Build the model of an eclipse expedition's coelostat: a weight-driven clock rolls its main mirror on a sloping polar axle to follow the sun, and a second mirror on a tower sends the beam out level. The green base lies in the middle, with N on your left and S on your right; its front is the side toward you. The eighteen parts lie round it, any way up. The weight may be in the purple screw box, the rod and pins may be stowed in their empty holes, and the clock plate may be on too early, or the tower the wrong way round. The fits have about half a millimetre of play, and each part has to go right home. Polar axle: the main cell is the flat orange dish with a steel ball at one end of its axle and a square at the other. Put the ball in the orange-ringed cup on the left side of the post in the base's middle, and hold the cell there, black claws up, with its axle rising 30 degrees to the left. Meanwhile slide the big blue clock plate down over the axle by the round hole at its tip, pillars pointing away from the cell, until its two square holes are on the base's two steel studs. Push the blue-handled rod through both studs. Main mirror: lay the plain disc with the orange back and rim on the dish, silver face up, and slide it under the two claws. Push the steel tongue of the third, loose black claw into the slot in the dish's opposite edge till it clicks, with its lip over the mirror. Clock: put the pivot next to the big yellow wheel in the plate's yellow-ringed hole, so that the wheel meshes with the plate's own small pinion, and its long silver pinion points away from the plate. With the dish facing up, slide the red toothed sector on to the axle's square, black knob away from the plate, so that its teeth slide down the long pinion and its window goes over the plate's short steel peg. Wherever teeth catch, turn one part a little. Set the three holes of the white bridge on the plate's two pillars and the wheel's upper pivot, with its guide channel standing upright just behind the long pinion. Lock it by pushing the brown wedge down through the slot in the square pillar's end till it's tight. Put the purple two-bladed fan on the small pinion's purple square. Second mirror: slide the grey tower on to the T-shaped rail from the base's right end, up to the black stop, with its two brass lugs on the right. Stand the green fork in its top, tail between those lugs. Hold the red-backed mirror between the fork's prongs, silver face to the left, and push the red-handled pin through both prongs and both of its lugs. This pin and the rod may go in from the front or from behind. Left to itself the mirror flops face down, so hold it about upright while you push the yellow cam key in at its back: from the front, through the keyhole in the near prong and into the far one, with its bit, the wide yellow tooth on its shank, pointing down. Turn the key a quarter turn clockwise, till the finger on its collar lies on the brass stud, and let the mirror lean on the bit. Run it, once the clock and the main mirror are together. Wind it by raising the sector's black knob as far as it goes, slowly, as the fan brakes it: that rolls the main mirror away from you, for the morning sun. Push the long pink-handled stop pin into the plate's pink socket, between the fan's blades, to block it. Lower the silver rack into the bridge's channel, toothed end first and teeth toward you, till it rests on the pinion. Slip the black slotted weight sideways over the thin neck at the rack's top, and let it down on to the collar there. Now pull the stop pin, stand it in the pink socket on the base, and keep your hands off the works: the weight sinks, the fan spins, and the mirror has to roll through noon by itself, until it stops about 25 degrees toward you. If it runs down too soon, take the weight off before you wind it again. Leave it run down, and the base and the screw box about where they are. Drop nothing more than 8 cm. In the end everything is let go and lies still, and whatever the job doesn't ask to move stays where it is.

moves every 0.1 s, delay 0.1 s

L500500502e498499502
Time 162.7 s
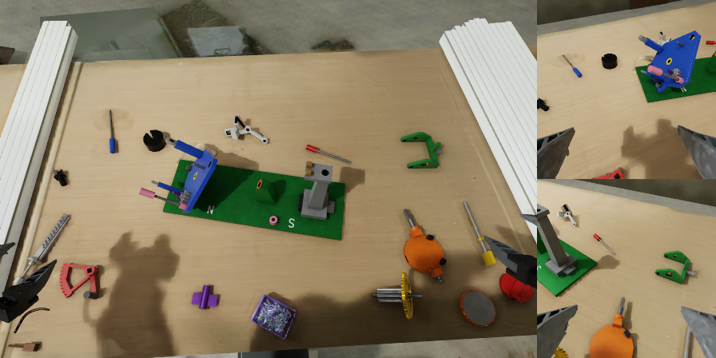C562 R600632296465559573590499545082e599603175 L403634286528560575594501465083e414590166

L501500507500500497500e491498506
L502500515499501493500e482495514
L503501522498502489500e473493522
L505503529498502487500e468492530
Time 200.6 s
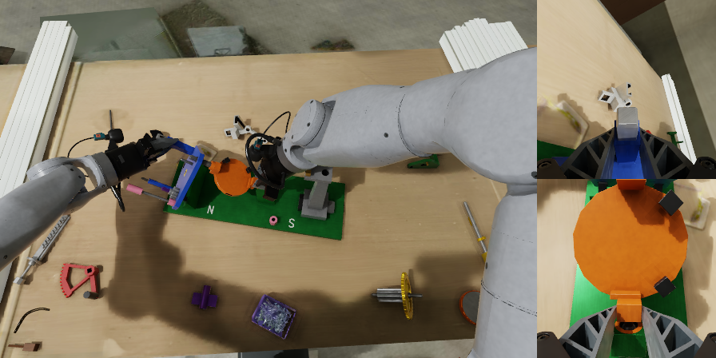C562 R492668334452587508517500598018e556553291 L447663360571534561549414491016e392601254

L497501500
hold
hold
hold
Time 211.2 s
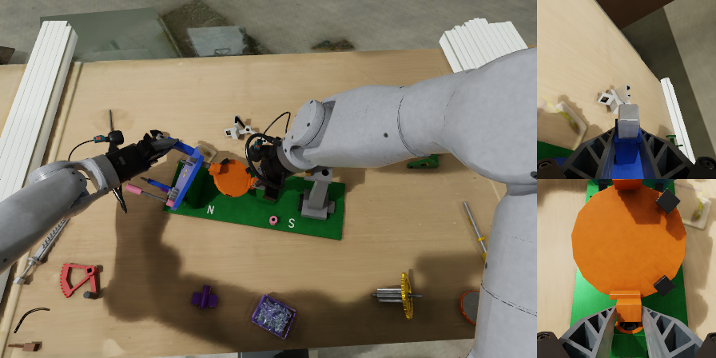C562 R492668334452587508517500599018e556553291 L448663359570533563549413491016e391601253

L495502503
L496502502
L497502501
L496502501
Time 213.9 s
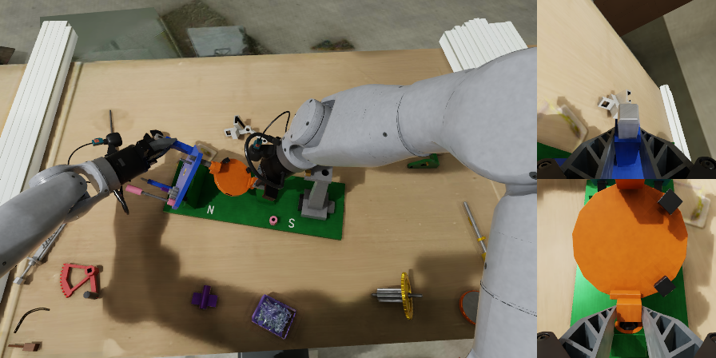C562 R492668334452588508518501598018e556553291 L447663360568531566547412492016e391601252

L507504499
L500500500
L500500500500500500490
hold
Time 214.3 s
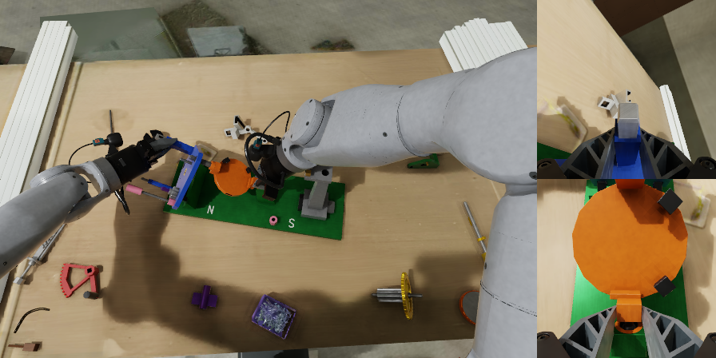C562 R492668334452588508518501598018e556553291 L447663360568531566547412493016e391601253

hold
hold
hold
L501501500500499501490
L501501500501498501490
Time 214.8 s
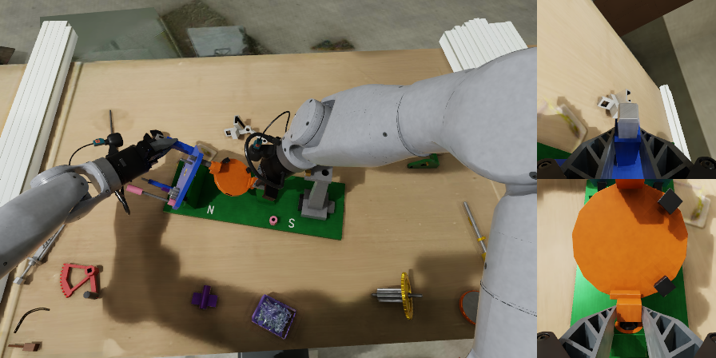C562 R492668334452588508518501598018e556553291 L447663360568531566547412493016e391601252

hold
hold
hold
hold
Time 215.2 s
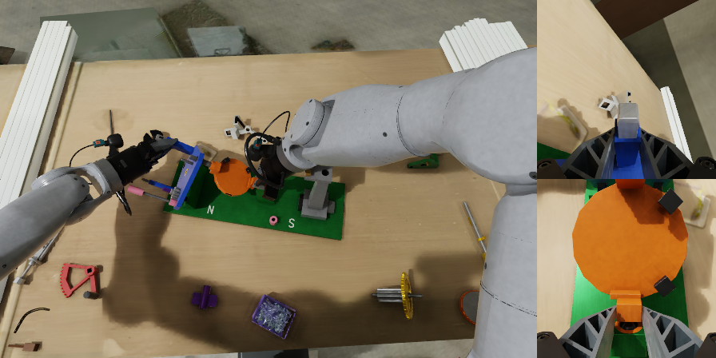C562 R492668334452588508518501598018e556553291 L447663360567531568548413492016e391601252

L502501500
L502502499499499501490
L504502499
L505503499
L505503499
L506504499
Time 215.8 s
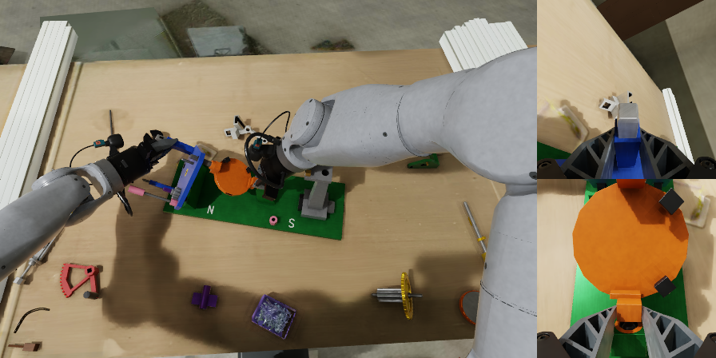C562 R492668335452588508518501598018e556553291 L447663360566532568549413493016e390601251

L500500500
hold
hold
hold
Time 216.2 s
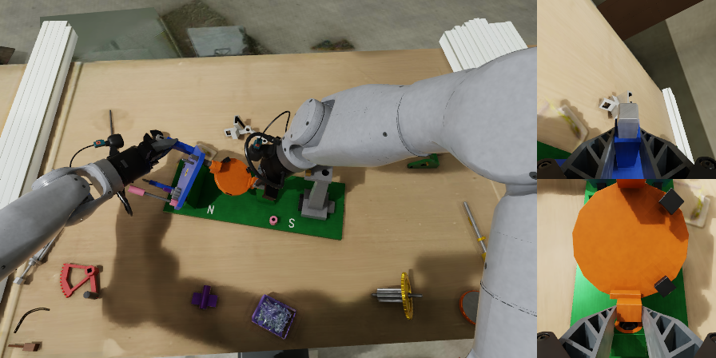C562 R492668335453588508518501598018e556553291 L447663360566532568549413493016e390601251

hold
L502501500
L503502500
L504503499
L505503499
L500500500
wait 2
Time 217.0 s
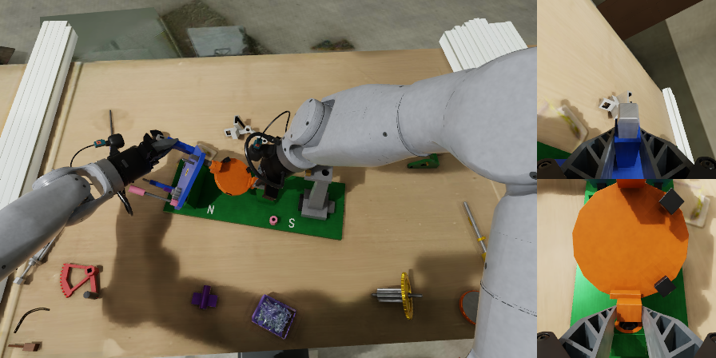C562 R492668335453588508518501598018e556553291 L447663360566532568549413493016e391601252

hold
hold
L501501500
L502501500
L502501500
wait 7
L502501499
L502501498
L502501498
L502501498
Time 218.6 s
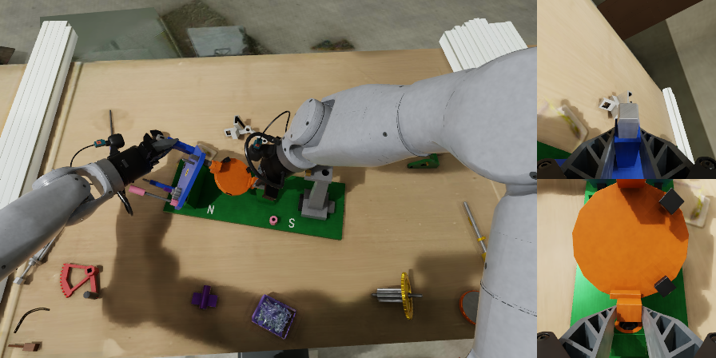C562 R492668335453588508518501598018e556553291 L447663360566532568549413494016e390601251

L502501498
L502501498
L502502498
L502501498
L502501499
L502501499
L503502498
L504503498
L505503498
L505503499
L504503499
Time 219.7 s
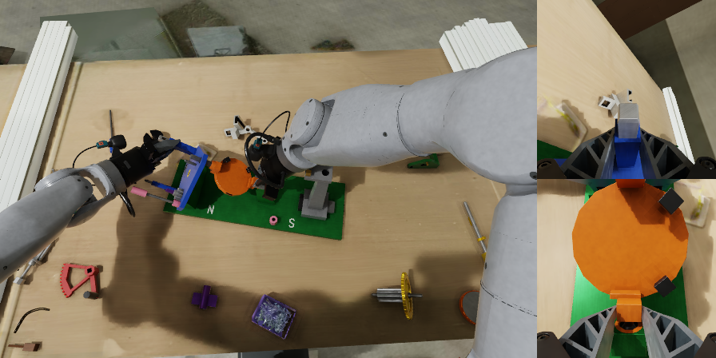C562 R492668335453588508518501598018e556553291 L449664359566532568549413493016e391601252

L504503499
L503502499
L503502499
L503502499
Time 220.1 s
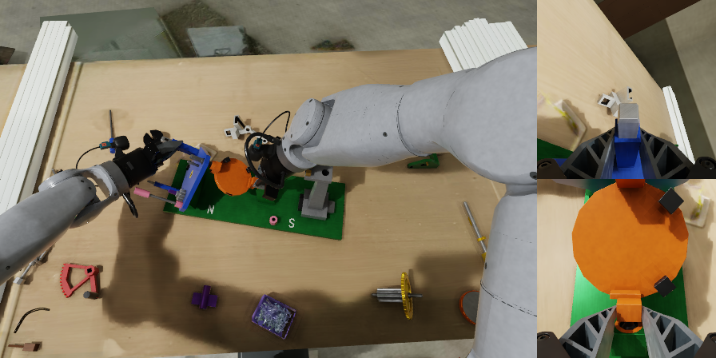C562 R492668335453588508518501598018e556553291 L450664359566532568549413493016e391602252

L503503499
L504503499
L503503499
L503502499
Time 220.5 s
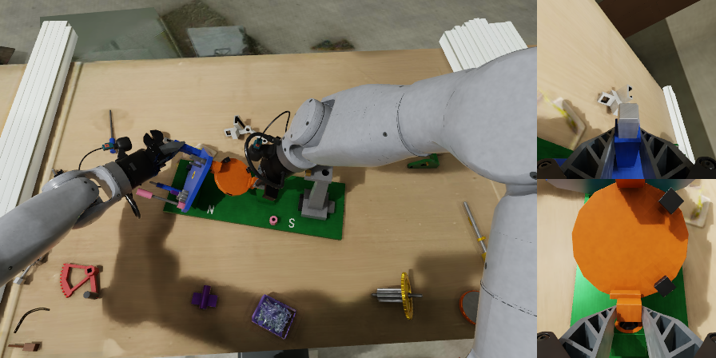C562 R492668335453588508518501598018e556553291 L451665359566532568549413493016e391602252

L503502499
L503503499
L504503499
L504503499
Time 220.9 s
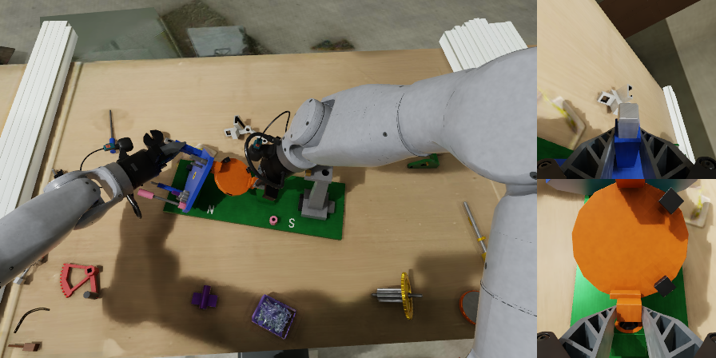C562 R492668335453588508518501598018e556553291 L452665359566532568549413493016e391602252

L500500500
hold
hold
hold
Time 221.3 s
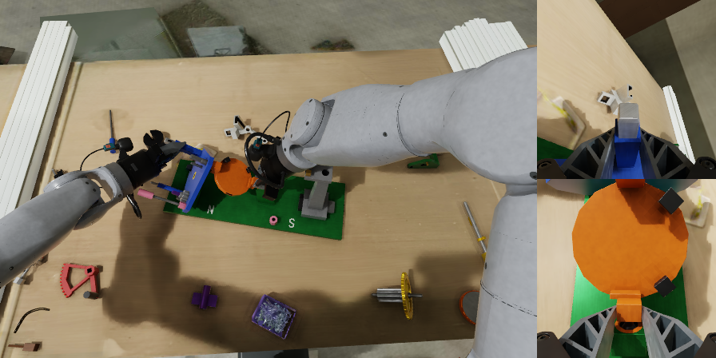C562 R492668335453588508518501598018e556553291 L452665359566532568549413493016e391602252

L501501500
L502502500
L501502500
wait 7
L501501500500500500525
L500501500500500500525
L496499496500500500520
L492497492
L491498494
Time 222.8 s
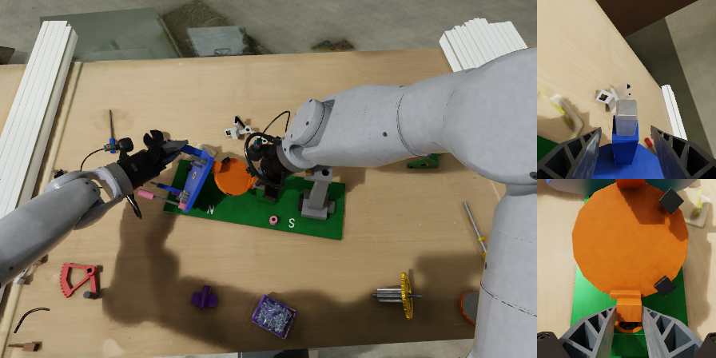C562 R492668335453588508518501598018e556553291 L452665358567532567548413493039e391602252

L490497495
L490496493
L490497494
L488492492501499501508
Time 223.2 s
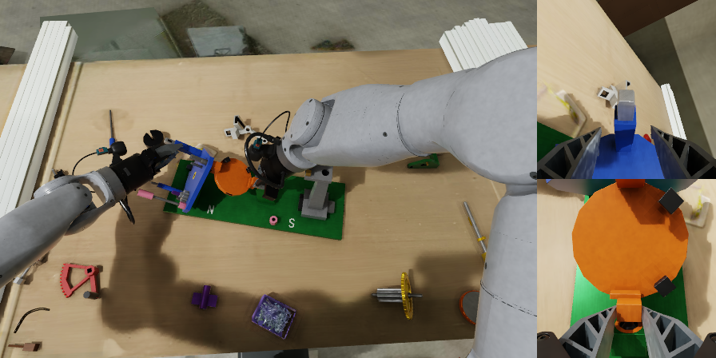C562 R492668335453588508518501598018e556553291 L449664355567532567548413494039e389600248

L485485488501499501508
L481482487500499501507
L481481487
L487487494
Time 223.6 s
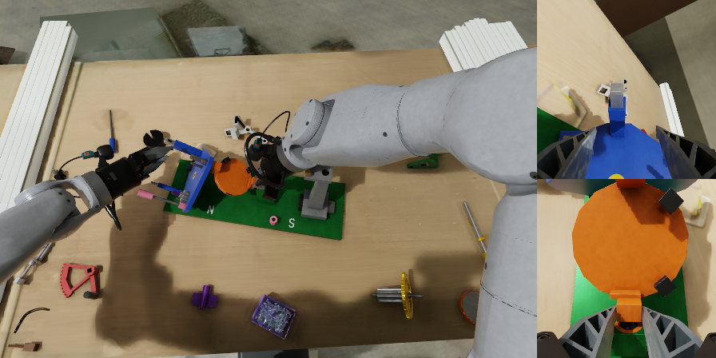C562 R492668335453588508518501598018e556553291 L444659350567532567548413494048e387597242

L493494499
L497499501
L497499501
L497499502
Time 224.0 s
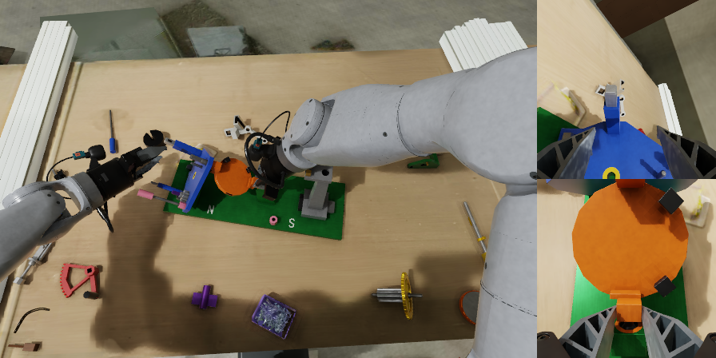C562 R492668335453588508518501598018e556553291 L443657348567532567548413494049e386596240

L497499502
L497499502
L497499502
L497499501
L497499501
L497499501
L498500501
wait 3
R501501500500500500525
R501501500500500500525
R503494499500500500520
